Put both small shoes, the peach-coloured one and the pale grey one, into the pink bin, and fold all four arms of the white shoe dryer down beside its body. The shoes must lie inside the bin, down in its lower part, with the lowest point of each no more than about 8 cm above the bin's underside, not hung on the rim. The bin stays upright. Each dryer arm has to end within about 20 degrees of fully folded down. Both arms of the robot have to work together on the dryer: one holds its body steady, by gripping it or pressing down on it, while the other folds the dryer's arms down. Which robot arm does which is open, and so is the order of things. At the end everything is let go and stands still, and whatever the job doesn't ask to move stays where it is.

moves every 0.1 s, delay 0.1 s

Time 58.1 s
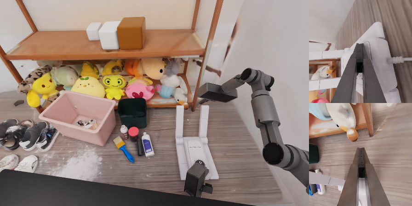C546 R569647393475588540596527502000e589594294 L564666309563549561491582443000e450623233 E507546

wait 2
R501497488498499499500
R502494476496499498500
R502492469495499498500
R502492467494498498500
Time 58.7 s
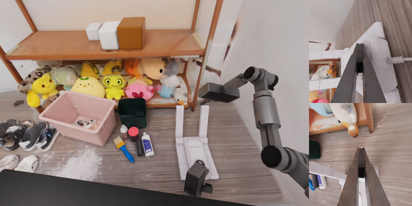C546 R569643388475589538596526503000e588596292 L564666309563549561491582443000e450623233 E507546

R503491458491498497500
R504489449488498496500
R505495444486497496500
R505497447488497496500
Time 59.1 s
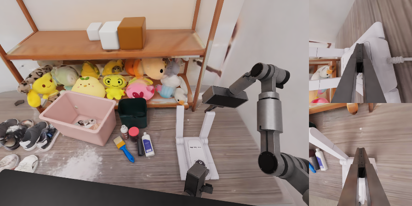C546 R570640369478595524597522503000e587600290 L564666309563549560491582443000e450623233 E507546

R506506448489498496500
R506512448490498496500
R504521451492499497500
R502527454495499498500
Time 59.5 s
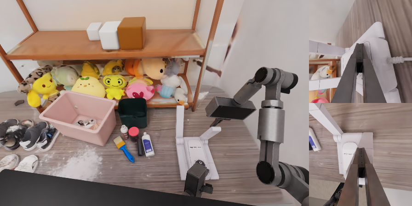C546 R571643347482598508598518503000e586606284 L564666309563549560491582443000e450623233 E507546

R502535458495499498500
R502540463495500498500
R502543471495500498500
R501544478495499499500
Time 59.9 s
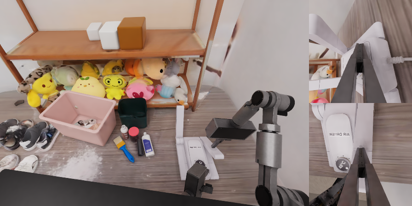C546 R572657330485599501599515502000e585617273 L564666309563549560491582443000e450623233 E507546

R501536487496499499500
R501528493
R500499501501501501500
R499474507503501502500
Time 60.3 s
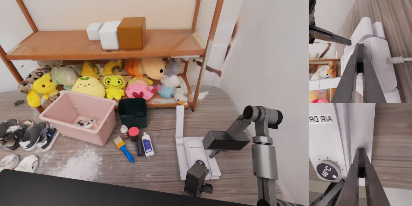C546 R572670325486599497599514503000e585621267 L564666309563549560491582443000e450623233 E507546

R491461525507502504500
R484459538510502506500
R477469550510502506500
R473481556510503506500
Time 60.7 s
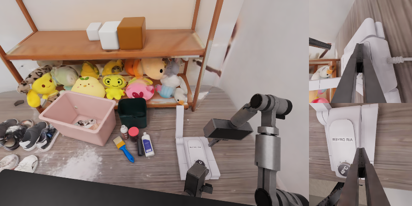C546 R569656337481598507598519502000e584616273 L564666309563549561491582443000e450623233 E507546

R472485558510503506500
R473485558509502505500
R476485560509502505500
R479486562509502505500
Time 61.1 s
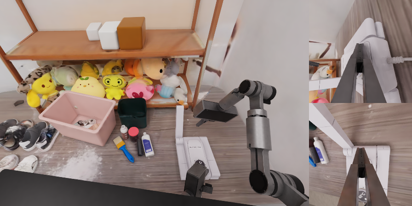C546 R558650362474594522596527502000e581607283 L564666309563549561491582443000e450623233 E507546

R484487563509502505500
R487487563509503505500
R478491547507502505500
R467496531506501504500
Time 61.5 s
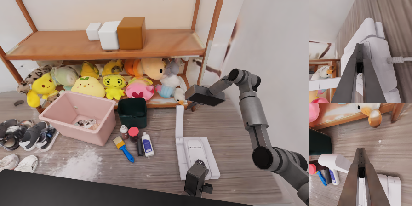C546 R550646387468588534594533502000e581594292 L564666309563549561491582443000e450623233 E507546

R464499510504501502500
R462502492
R477500479498499499500
R492496473496498498500
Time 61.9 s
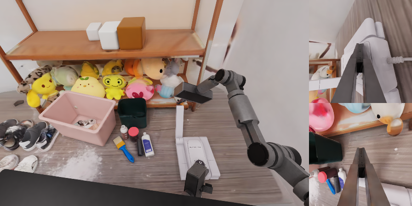C546 R536645390465586538593537503000e576591293 L564666309563549561491582443000e450623233 E507546

R500494468494498497500
R502492466494498496500e487507491
R504491457491497495500e487506491
R505492449488497494500
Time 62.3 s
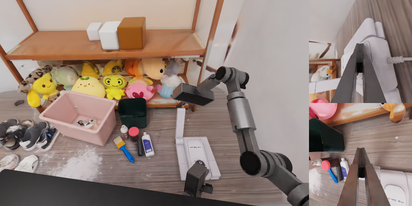C546 R535640377468589531594533503000e571595289 L564666309563549560491582443000e450623233 E507546

R506495448488497494500
R507499448489497493500
R507507450489497493500
R506514451489497493500
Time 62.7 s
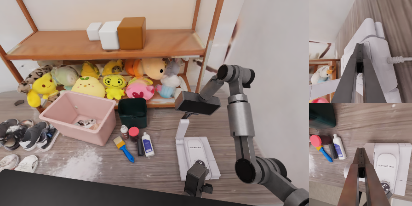C546 R539640352477597511597523503000e567599284 L564666309563549560491582443000e450623233 E507546

R504522453491498494500
R502527455492499494500
R501534460492499493500
R501539466492499493500
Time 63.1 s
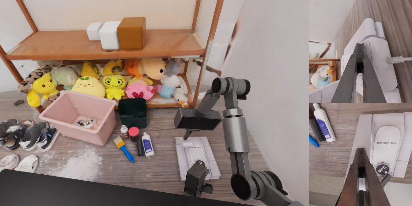C546 R540650336485599500599515503000e565606278 L564666309563549560491582443000e450623233 E507546

R501542474492499494500
R501543480492499494500
R501535488494500496500
R501526494495500497500
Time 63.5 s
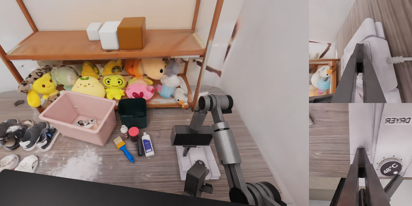C546 R540667325494599488600507503000e564610272 L564666309563549560491582443000e450623233 E507546

R500513497
R500503499
hold
hold
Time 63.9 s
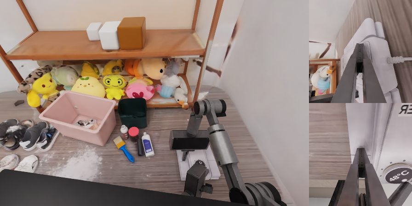C546 R539672324496599484600505503000e564610272 L564666309563549560491582443000e451623232 E507546

R499489502501500500540 L501489501500500500540
R498477503501500500540 L503478503500500500540
R501467506503500500540 L493474493500500500540
R505460508506500500540 L483473483500500499540
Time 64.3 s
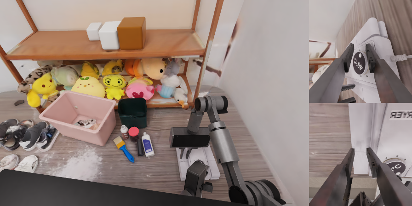C546 R540664325496599486600505503035e563609273 L563660309562549561491582443034e450623229 E507546

R510463510510500499540 L483478482500500500540
R514468511512500498540 L488480485499500500540e497492474
R518472511513500498531 L491482489499500500532e501489475
R520474511515501498518 L493485491499500500519
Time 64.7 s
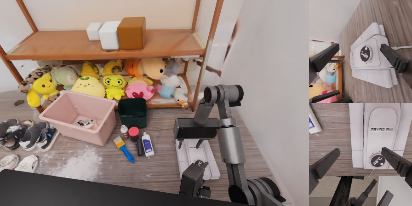C546 R545649330497600504600502503087e564610273 L556652303562550560490581443086e447621220 E507546

R517479509513501499505 L495489494500500500506
R514483507510500499500 L496491496
R508491504505500499500 L498495498e502493490
R502498501 Le504493492
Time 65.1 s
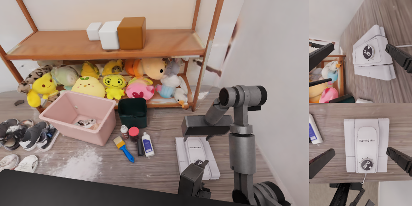C546 R550642333499598518600500503092e566612272 L555648301562550560491581442092e447620217 E507546

hold
hold
hold
hold
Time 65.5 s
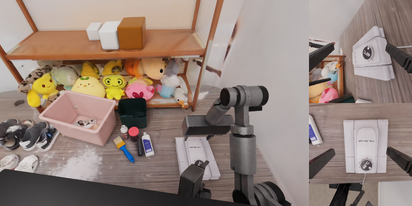C546 R550642333499598519600500503092e567612272 L555648300563550560491581442092e448618215 E507546

hold
hold
hold
hold
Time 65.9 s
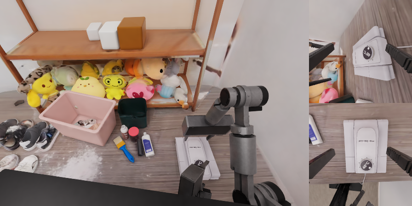C546 R550642333499598519600500503092e567612272 L555648300563550560491581442092e448618215 E507546

hold
hold
hold
hold
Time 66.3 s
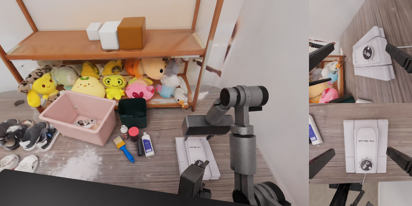C546 R550642333499598519600500503092e567612272 L555648300563550560491581442092e448618215 E507546

hold
hold
hold
hold
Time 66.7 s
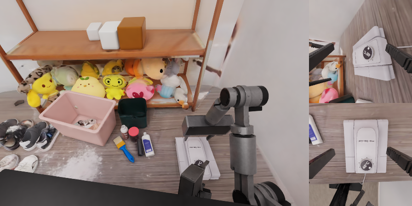C546 R550642333499598519600500503092e567612272 L555648300563550560491581442092e448618215 E507546

done
